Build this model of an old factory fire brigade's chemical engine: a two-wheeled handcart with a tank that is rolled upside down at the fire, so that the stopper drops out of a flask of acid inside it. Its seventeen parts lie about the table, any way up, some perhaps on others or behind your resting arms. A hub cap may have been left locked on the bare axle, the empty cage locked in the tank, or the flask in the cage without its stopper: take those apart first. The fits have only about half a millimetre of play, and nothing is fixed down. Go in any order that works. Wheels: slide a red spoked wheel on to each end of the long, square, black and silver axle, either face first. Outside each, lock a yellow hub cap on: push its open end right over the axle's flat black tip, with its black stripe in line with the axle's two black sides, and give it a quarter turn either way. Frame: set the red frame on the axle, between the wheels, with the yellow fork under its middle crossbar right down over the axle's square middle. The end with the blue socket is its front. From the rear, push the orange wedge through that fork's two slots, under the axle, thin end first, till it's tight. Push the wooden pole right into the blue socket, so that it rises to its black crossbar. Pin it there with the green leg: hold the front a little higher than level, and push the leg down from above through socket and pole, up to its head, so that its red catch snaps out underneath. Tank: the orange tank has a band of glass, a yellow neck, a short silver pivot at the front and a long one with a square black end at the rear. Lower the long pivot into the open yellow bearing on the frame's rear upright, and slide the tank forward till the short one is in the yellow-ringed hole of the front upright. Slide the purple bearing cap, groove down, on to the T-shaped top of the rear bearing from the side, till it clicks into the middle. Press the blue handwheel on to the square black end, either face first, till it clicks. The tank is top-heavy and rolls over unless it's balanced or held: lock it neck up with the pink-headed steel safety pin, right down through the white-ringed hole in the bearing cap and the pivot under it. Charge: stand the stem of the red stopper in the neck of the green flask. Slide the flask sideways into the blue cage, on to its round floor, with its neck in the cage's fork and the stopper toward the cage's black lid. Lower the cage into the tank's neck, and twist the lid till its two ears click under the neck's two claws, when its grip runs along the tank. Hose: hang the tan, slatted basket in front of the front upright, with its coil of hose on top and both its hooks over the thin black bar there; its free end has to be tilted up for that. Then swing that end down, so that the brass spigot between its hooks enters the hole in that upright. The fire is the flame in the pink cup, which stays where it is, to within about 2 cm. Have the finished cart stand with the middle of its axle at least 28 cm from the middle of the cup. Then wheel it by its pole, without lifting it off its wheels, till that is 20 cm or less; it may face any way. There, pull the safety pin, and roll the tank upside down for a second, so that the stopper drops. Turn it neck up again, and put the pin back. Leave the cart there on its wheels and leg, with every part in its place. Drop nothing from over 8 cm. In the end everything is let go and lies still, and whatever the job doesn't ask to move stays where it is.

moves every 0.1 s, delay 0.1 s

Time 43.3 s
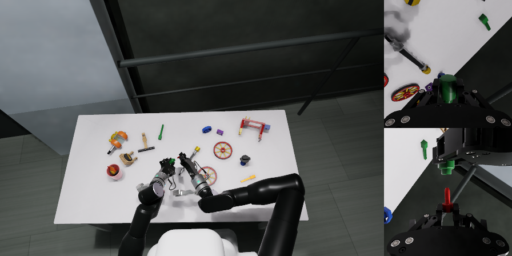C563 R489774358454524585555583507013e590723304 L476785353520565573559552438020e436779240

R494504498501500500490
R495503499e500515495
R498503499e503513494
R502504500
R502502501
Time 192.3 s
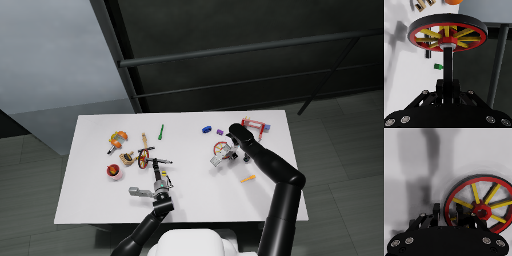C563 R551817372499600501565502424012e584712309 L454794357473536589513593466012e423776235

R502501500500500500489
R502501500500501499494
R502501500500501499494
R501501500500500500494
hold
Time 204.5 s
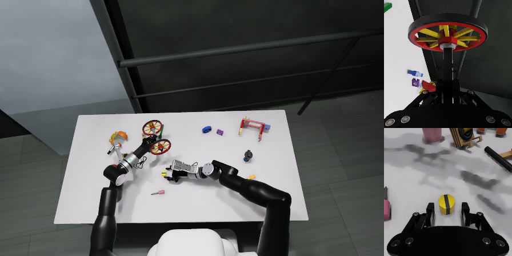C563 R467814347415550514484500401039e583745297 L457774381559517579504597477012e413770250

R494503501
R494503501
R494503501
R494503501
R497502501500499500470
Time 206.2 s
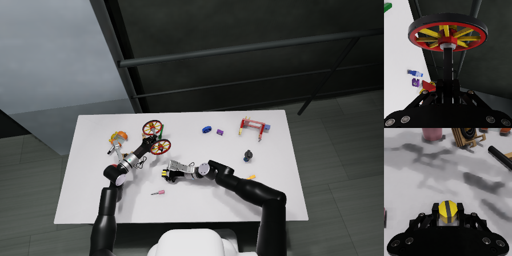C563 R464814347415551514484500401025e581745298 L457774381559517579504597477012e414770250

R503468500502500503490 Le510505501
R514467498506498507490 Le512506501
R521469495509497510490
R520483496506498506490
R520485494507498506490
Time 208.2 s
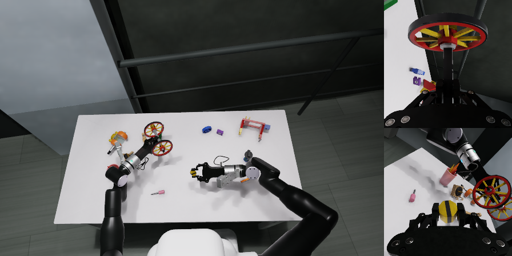C563 R504774336402519501511560421025e615728280 L461776379559520578504596473012e424775249

R516485494510494497490 L525507485492498496490
R519482497511494497490 L530509482491498496490
R514488500509495497490 L531509481492499497490
R509492503508495497490 L532509480492499496490
R508494504508495497490 L533510480491499496490e526506485
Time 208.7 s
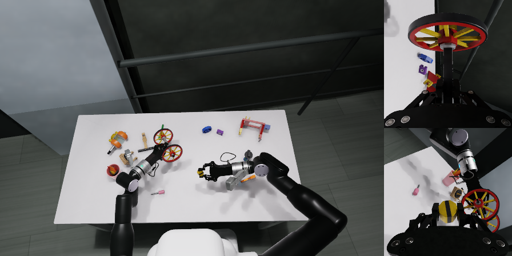C563 R511769334403525494523571433025e618724279 L474781371557527577512591459012e433778243

R504498508505498499490 L533510480491499496490e525505486
R499503509 L533508480492498496490
R496505508 L532509480491498497490
R497503504 L531509481491499496490
R498501501 L527506484493500497490e502500492
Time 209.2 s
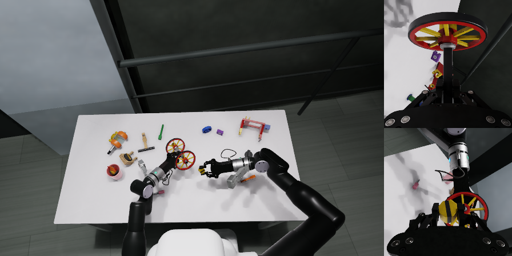C563 R511770337404527494525573437025e617724280 L489786362556536574519582446012e442780237

L521506487495500498490e495500494
L517504490497500498490
L514503491497499498490
L510501494
L508500495498500499490e492500501
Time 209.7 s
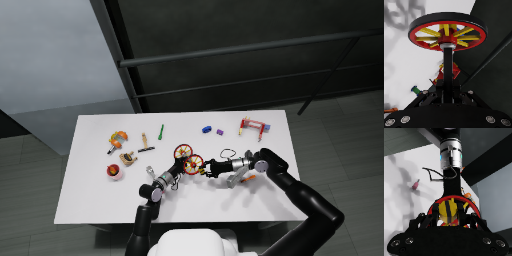C563 R511770337404527494524573437025e616724281 L497789357557539572523577441012e443780234

L507501496e489499502
L507500497499500500490
L508499497498500499490
Re500505498 L508500496
Re500505498 L508500496499500499490
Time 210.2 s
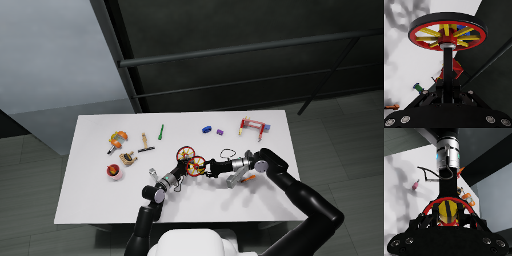C563 R511770337404526493524574437025e616724281 L500790355557541571524575438012e442780234

L505500498e496500501
L503498499e495500502
L500498500
L501497501
L501497501
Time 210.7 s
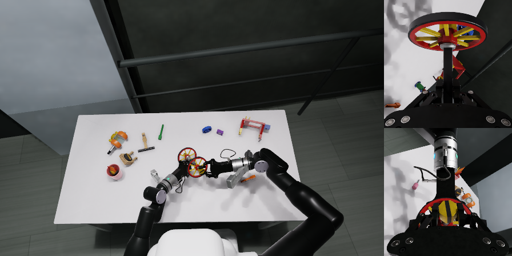C563 R511770337404526494524574437025e616725280 L501791354557542571525574437012e441780233

L501497501
L501498501
hold
hold
hold
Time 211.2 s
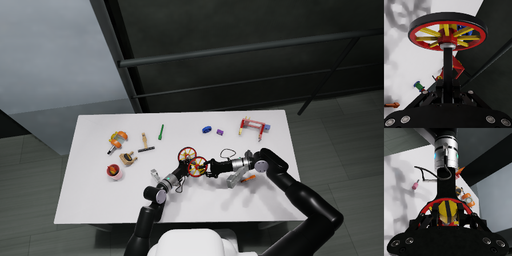C563 R511770337404526494524574437025e616725280 L501790355557541571525574438012e441780234

hold
R500502501501502499490
R499504502502505498490
R499503501502503499490
R499502500
R498501502
R498502503
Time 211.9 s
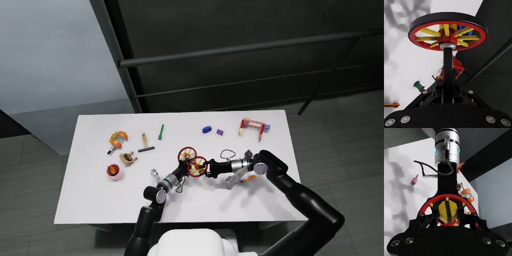C563 R510772338404528498523574437025e617726279 L501790355557541571525574438012e441780234

R498503504
R497504505
R497504505
R498504506 L503498498
R500500500 L504497497
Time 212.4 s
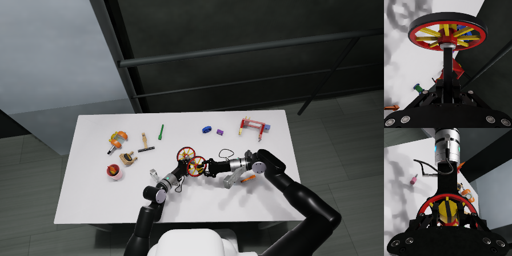C563 R509773339404528497524575438025e615727280 L499791356555542572525574438012e441780234

R500500500500500500490 L506497497
L506497497
L505498497
L505498497
L505498497
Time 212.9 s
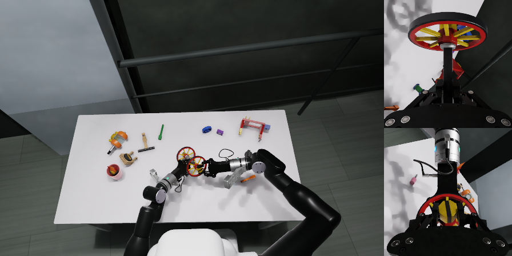C563 R509773339404527497523575438025e615727280 L499791356556542572525574438012e441780234

R499501502499503502490 L505498498
R499502502497505504490 L505498498
R499502502497504503490 L505498497
R500501502 L505497497
L504497497
L504498497
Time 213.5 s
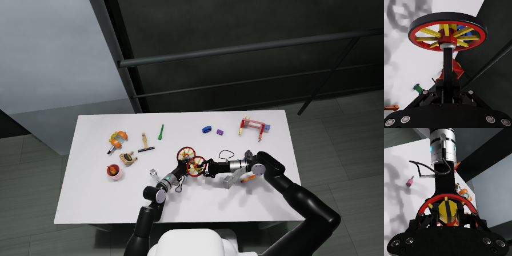C563 R509773339403524500518574435025e615728280 L500791356556542572525574438012e441780234

L504498498
L504498498
L504498498
L504498498
R500502503 L504498498
R499504504 L504498498
R498505506 L504498498
R500500500500500500490 L505497497
R500500500 L506497497
R501500500 L506497497
R501500500 L505497497
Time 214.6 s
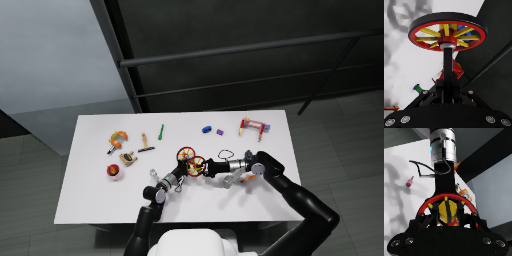C563 R508773340403523499518574435025e615729280 L499791356555542572525574438012e441780234

R501499499 L505497497
R502499499 L505497497
R502499499 L505498498
R502499499 L504498498
R502499499 L503499498
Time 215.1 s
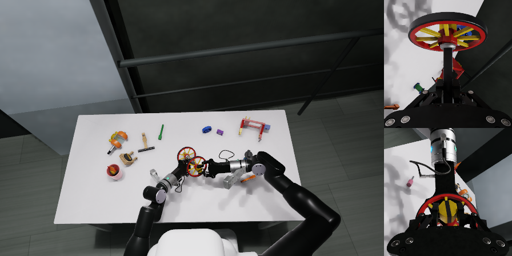C563 R509773339403524499518574435025e615728280 L500791355556542572525574438012e441780234

R502499499 L502499499
R502499499
R502498499
R501499499
hold
